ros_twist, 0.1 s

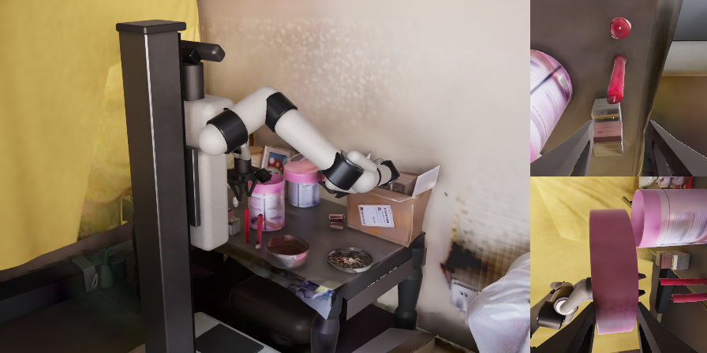R 409 -125 259, 9 99 -13, -1 -13 -99, 32. L 298 108 168, 1 -2 -100, -100 1 -1, 44. Camera -1063 -1122 905, 72 60 -34, 64 -77 0

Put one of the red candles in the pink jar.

right_twist: {linear: {x: -0.017, y: 0.013, z: -0.008}, angular: {x: 0.00, y: 0.00, z: 0.00}}
right_gripper: {position: 0.000}
left_twist: {linear: {x: -0.001, y: -0.014, z: -0.007}, angular: {x: 0.00, y: 0.00, z: 0.00}}
left_gripper: {position: 0.045}
